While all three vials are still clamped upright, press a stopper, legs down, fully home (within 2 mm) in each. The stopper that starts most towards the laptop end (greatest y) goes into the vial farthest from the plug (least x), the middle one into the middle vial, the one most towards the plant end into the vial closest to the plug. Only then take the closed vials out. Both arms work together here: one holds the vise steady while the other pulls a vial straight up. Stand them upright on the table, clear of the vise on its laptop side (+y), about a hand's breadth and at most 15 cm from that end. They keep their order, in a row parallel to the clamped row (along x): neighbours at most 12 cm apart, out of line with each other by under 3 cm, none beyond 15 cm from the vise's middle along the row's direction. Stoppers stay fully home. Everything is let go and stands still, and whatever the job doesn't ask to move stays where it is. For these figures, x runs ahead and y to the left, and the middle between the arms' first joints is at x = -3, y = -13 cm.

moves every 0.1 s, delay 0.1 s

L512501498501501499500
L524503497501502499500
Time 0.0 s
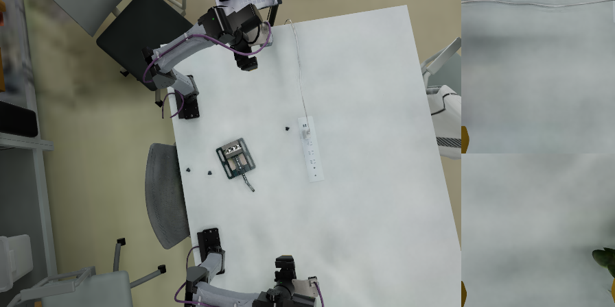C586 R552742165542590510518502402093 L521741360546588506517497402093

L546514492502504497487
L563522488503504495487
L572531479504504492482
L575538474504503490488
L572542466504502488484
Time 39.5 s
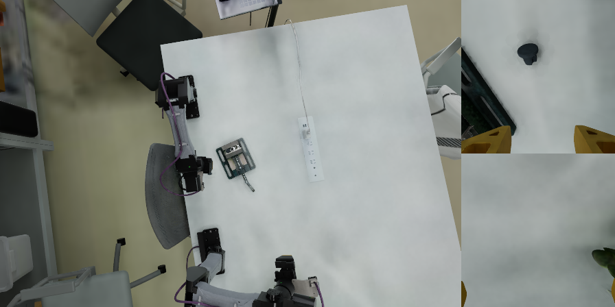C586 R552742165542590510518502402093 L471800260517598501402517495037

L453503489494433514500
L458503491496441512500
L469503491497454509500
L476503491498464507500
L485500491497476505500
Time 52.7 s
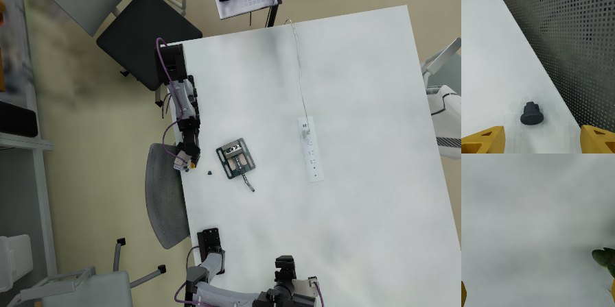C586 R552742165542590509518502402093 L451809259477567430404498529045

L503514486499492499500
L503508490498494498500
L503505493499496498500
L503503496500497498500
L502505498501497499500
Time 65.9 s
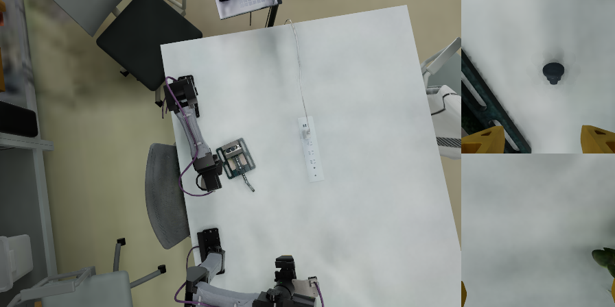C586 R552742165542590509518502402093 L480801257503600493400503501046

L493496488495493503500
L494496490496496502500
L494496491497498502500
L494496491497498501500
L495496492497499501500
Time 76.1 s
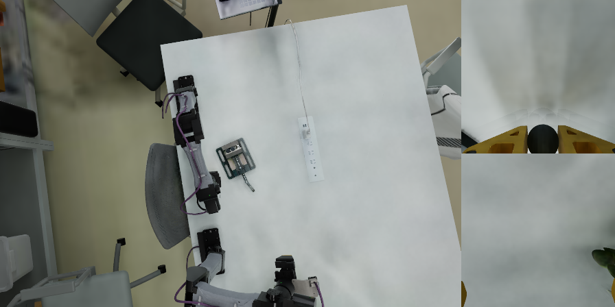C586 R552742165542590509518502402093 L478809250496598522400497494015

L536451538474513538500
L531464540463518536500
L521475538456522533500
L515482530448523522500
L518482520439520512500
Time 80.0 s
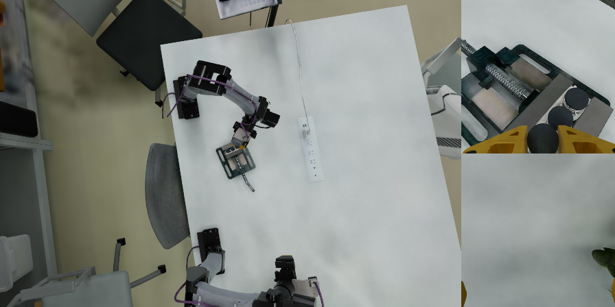C586 R552742165542590509518502402093 L507798279462553424410497543015

L501503500
hold
hold
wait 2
L501502501
L501502501500500499514
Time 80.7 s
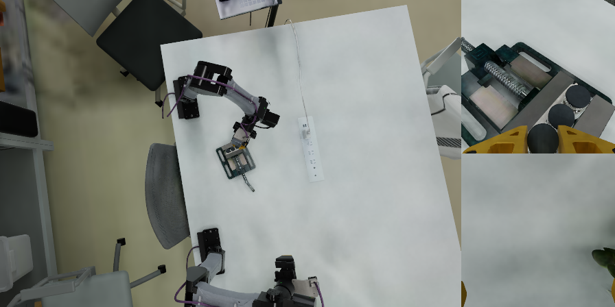C586 R552742165542590509518502402093 L508799279463553424410498543015

L501501501500500499514
L501500501500500499510
hold
hold
hold
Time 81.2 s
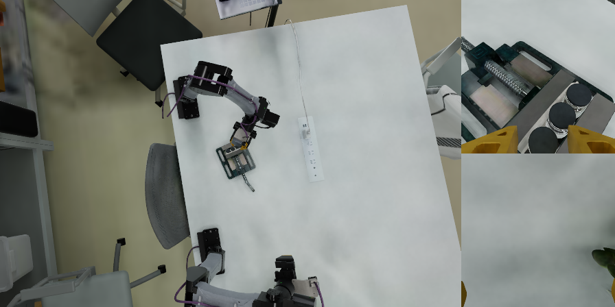C586 R552742165542590509518502402093 L508799279463553424410498543028

L500492500
L499484499
L499476499
L499469498
L500470498500500499492
L500474498500500499492
L499487499500500500475
L499497499501500500480
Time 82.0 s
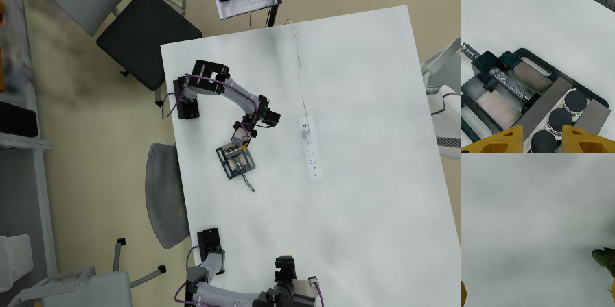C586 R552742165542590509518502402093 L508796279463553424410498543014

L499502498500500500494
L499508498
L499510498
L499510498
L500506498
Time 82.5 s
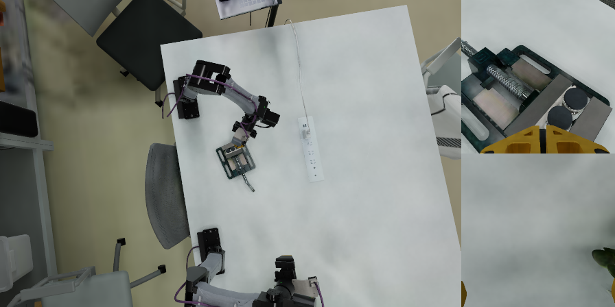C586 R552742165542590509518502402093 L508798279463553424410499543000

L500503498
L500501498
L499501498
L499501499
L499501499
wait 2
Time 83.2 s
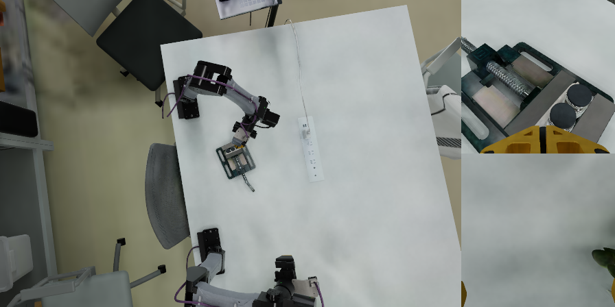C586 R552742165542590509518502402093 L508799279463553424410499543000

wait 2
R506501509501495499500 L500488500
R511502519502489499500 L500476500
R519511538504479498491 L498468499510495508514
R527520553506471497491 L497461498520489515506
R528530567508464495486 L495465498531481522509
R525536574510460495491 L491473500539475527500
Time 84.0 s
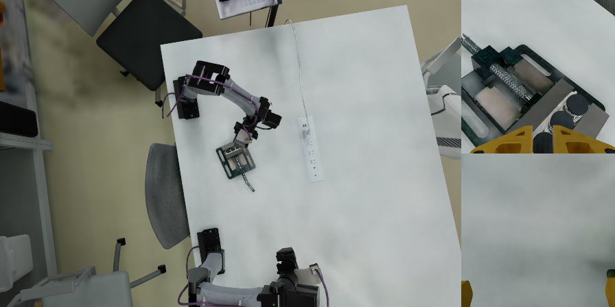C586 R556746175540590519535504407083 L508794278462557427408487537008

R518538579511458493487 L491483504544468530512
R513536582512458491492 L492489507547463529508
R503536582513458490488 L494489509548458525511
R497536582515458490492 L496489510547455521507
R487536579516458490489 L499488511546452515511
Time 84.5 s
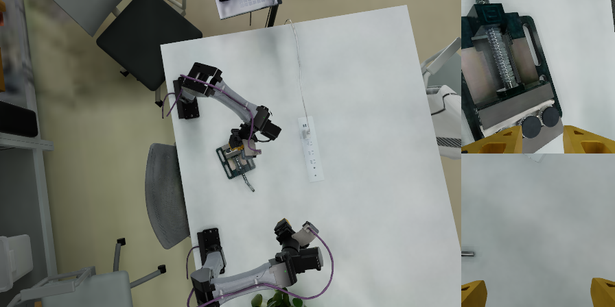C586 R558763203525586545576512436063 L505792277460576449416447486024

R479536577516458490493 L502486511544449511507
R469536573517459490488 L504485511542446506511
R462534569518460490492 L506484511540444502507
R453534563519460491500 L508484511537442497506
R448533558520461492500 L511484510535441493500
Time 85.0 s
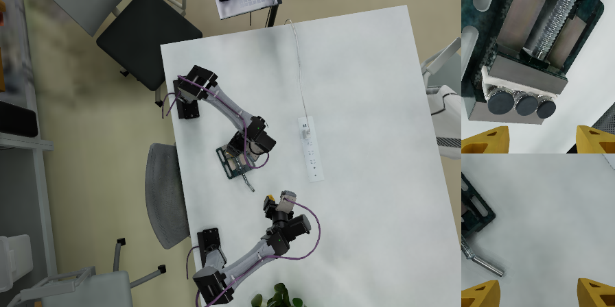C586 R546780228502576564598512482047 L504793278469591474454461420040

R443531550520462492500 L513485509530440489500
R440529543521464493500 L514486509527440485500
R445523533519469494500 L515490509521446484500
R452518526518473496500 L516492507516452482500
R465512520515480497500 L516497506510464483500
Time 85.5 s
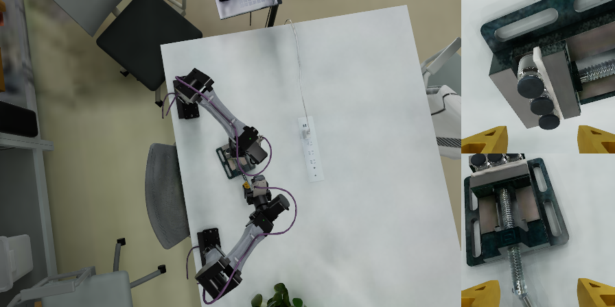C586 R524795243476566572596507526047 L505795279484599495514497401041

R474510515513485498500 L515502505506475485500
R482505510509490499500 L512500505503485488500
R488502507507493500500 L512494502501492489500
R491500505505495501500 L511490500500496490500
R491501502504495502500 L509489501499498491500
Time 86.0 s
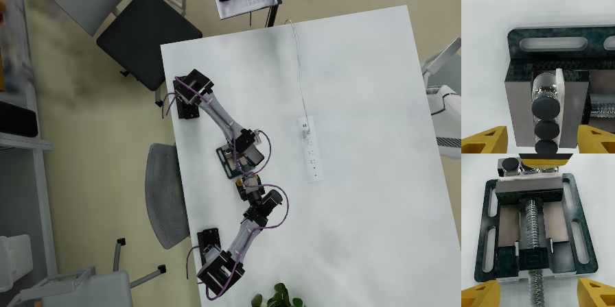C586 R519798248470560575593500537047 L506798280492600501540504408041

R490502501503495503500 L509489501499499492500
R490503500502495503500 L508489502500500492500
R491503500502496503500 L507489502499500493500
R493502500501497502500 L505492501499500495500
R496500500 L503496500
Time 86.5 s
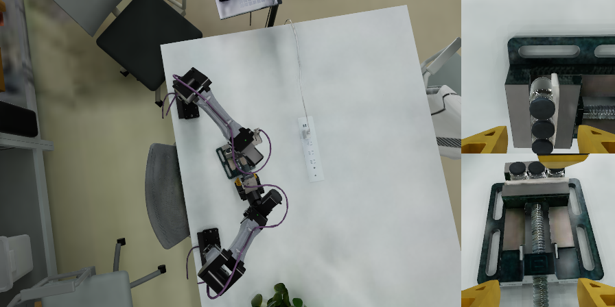C586 R516799248466557575591501541047 L508795280498600500541501409041

hold
L500502500
L499502500
L499502500
L499502500
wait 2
R501506505 L500508500
R500512509 L500514500
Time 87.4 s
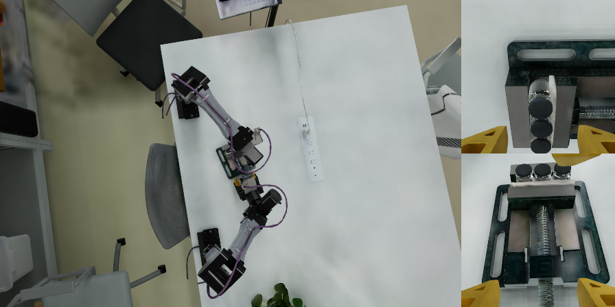C586 R516799248465557575591501542047 L508795280499600500541500409041

R500515513 L500518500
R500513515 L502518499
R502509514 L503516498
R503507512500503498500 L503516498
R505505508500504498500 L502513499
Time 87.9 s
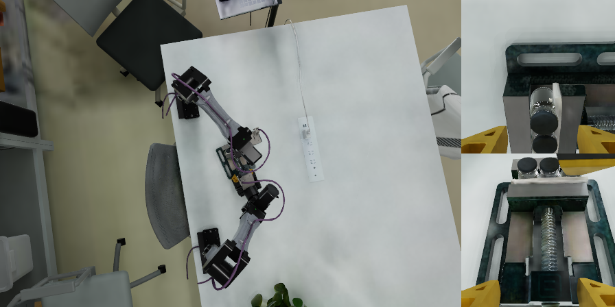C586 R513804252462556573589502545047 L508799281500600500541500409041

R506504505499504498500 L501511499
R507503502498504499500 L501509500
R506504501498504499500 L501508500502500502500
R506504501498504499500 L500508501502500503500
R506503501498504499500 L500508501502500503500
